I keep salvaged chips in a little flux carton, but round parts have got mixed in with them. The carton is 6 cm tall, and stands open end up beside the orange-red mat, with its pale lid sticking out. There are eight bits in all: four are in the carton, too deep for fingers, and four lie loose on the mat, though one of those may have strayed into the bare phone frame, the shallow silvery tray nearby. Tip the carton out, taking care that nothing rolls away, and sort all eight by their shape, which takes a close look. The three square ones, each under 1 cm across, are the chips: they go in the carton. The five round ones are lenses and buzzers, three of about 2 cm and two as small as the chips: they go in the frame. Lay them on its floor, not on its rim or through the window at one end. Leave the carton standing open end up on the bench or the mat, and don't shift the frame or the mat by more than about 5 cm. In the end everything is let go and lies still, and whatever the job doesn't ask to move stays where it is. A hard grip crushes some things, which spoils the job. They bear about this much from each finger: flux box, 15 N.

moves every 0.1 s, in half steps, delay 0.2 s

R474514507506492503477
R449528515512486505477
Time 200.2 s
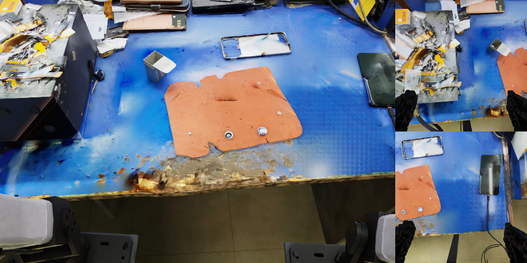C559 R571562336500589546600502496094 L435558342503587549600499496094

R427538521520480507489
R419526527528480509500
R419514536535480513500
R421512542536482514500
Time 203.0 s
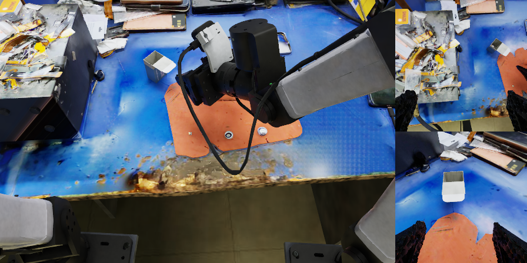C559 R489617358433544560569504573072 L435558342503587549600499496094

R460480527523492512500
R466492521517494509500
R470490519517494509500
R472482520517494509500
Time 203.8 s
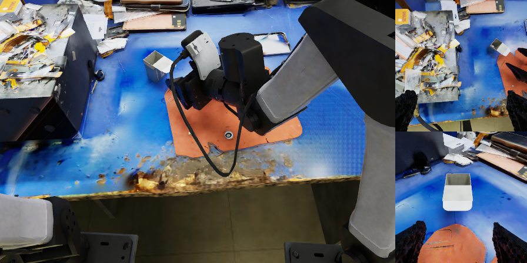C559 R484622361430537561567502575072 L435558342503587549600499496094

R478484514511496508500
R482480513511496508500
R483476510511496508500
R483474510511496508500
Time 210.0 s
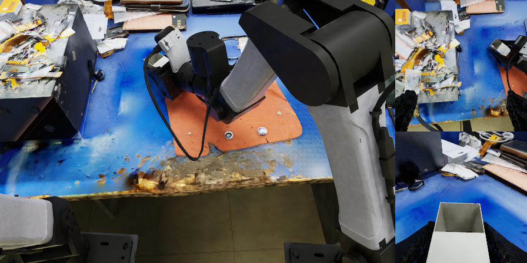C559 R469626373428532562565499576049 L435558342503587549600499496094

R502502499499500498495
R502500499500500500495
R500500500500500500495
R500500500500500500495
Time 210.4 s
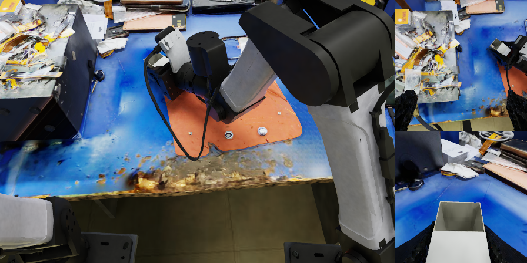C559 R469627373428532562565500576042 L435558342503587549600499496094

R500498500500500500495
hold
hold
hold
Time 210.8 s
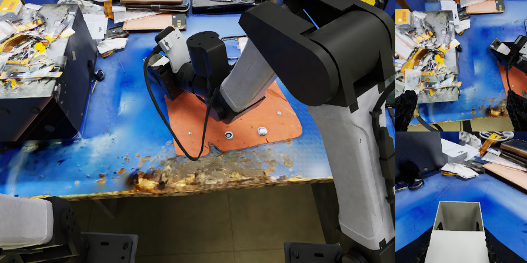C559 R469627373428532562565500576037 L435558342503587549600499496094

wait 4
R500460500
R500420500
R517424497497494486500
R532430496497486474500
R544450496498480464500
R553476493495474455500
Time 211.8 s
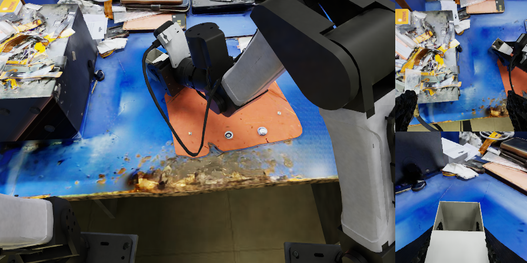C559 R470621372429538560564499577037 L435558342503587549600499496094

R559492487493472451500
R557492479490468450500
R555488476491466452500
R555482476491466452500
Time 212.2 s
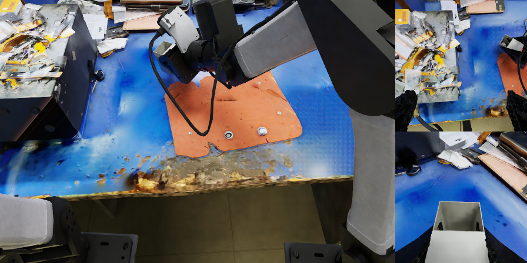C559 R479621373435557551557490582037 L435558342503587549600499496094

R558482472491466452500
R560482471491466452500
R564482471491466452500
R569484472490468450500
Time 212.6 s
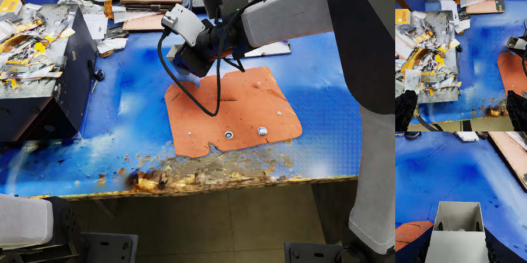C559 R486621372445573539542484589037 L435558342503587549600499496094

R573488475489470449500
R577496473488470447500
R577508470486470446500
R581520468482470444500
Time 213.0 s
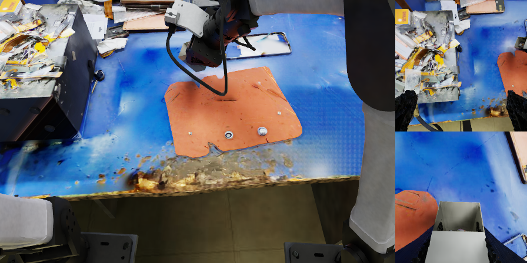C559 R493617371457585532526478594037 L435558342503587549600499496094

R583530467479472443500
R584528466477472442500
R586522465477472442500
R585518468479472443500
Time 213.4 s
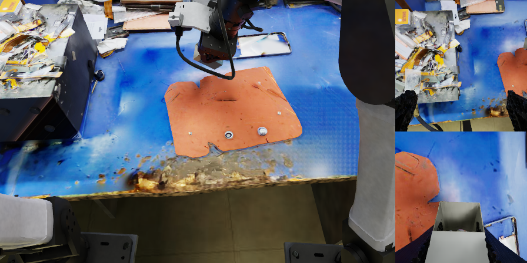C559 R502618370476594524510478597037 L435558342503587549600499496094

R587516467479472443500
R588516464477472442500
R587512467477474442500
R587510467477474442500
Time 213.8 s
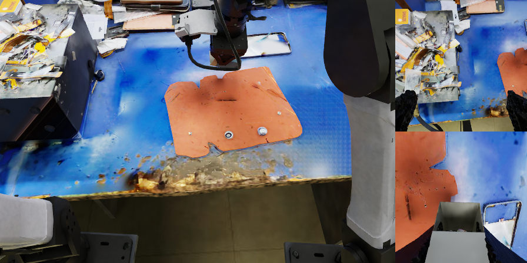C559 R510619370497598518494481598037 L435558342503587549600499496094

R586508465477472442500
R586506465476472440500
R567516465482478439500
R551528464488486438500
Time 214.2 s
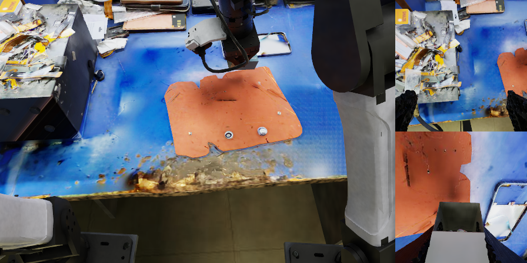C559 R520620369519597514481489598037 L435558342503587549600499496094

R540526461493490442500
R536522454493494447500
R544516452493500451500
R551514455495502455500
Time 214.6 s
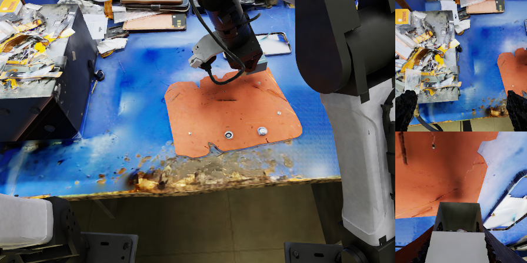C559 R523623367541589518473493596037 L435558342503587549600499496094

R551512453494504457500
R549508452494502460500
R546502456494502464500
R545498454494502464500
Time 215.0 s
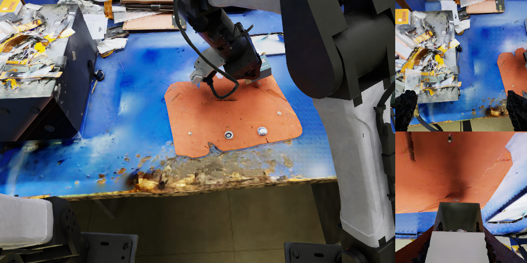C559 R526624364552583520474494596037 L435558342503587549600499496094

R544496457492502465500
R540492457493500467500
R539492460492500470500
R540492457491500471500
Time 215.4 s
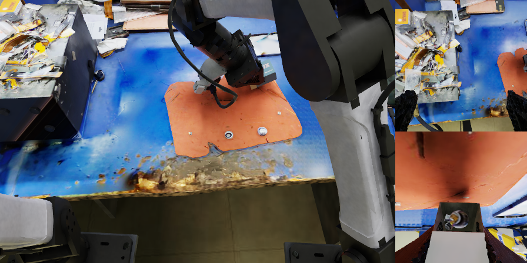C559 R528625361560577521475493596037 L435558342503587549600499496094

R541490459489500472500
R539488460490500474500
R537488463489498476500
R532488466488498479500
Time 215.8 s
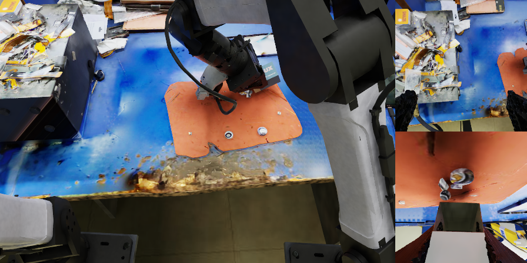C559 R530625360564573522475493597037 L435558342503587549600499496094

R529486470487498482500
R526484472488498484500
R526484472488498484500
R526484472487498485500
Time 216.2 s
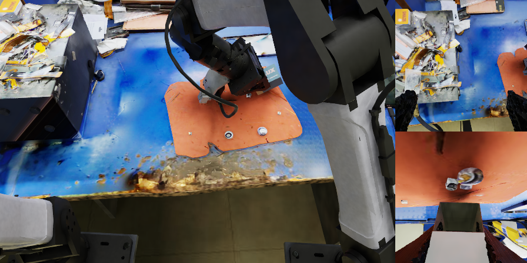C559 R530626359566572522475494597037 L435558342503587549600499496094

R526484472487498485500
R526484472487498485500
R526484472487498485500
R526484472487498485500
R526484472487498485500
R524486473488498486500
R518488479491498489500
R512488484493498492500
R507488492497498495500
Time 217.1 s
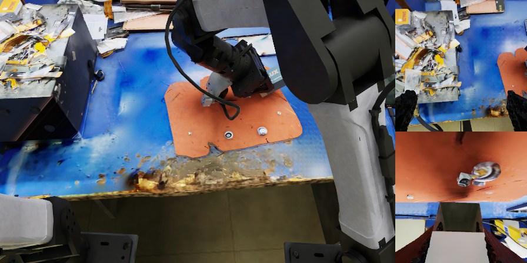C559 R533625356569570519474499597037 L435558342503587549600499496094

R507488492
R505490493
R505490493
R505490493
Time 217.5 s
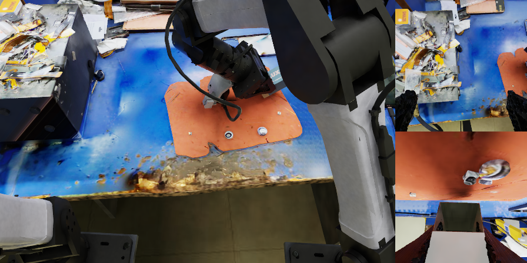C559 R533625356570569519474499597037 L435558342503587549600499496094

R505490493
R505490493
R505490493
R505490493
R503490494
R502490495
R501492497
R501492497
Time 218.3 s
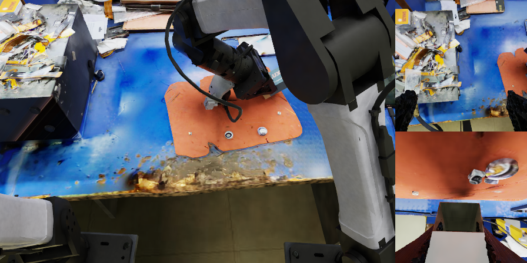C559 R534625356571568519474501597037 L435558342503587549600499496094

R500492500
R500492500
R500490500
R500492500
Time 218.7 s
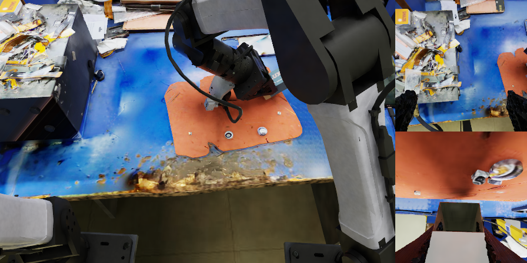C559 R534625355571568518474501596037 L435558342503587549600499496094

R498462501507506517500
R498432501510512531500
R502436503516516544500
R506456503516518553500
R512490505512518555500
R502512512513516557500
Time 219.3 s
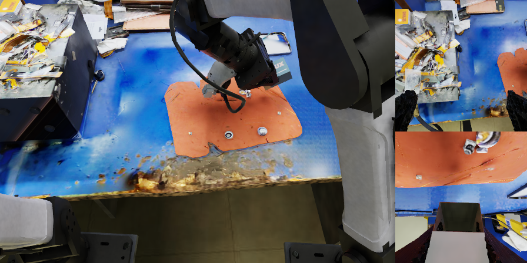C559 R535614354562576520479491597037 L435558342503587549600499496094

R490516524518514561500
R484510532525514564500
R482502538527514565500
R482496542530512566500
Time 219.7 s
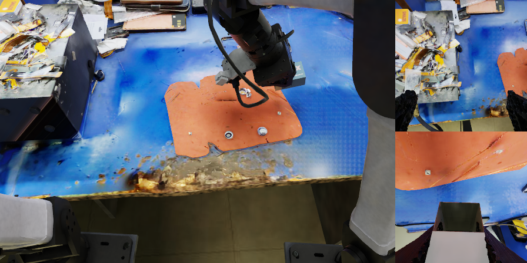C559 R540616352547587517493485599037 L435558342503587549600499496094

R480496546530510566500
R478494547530510566500
R477492549533510566500
R477488552534510566500
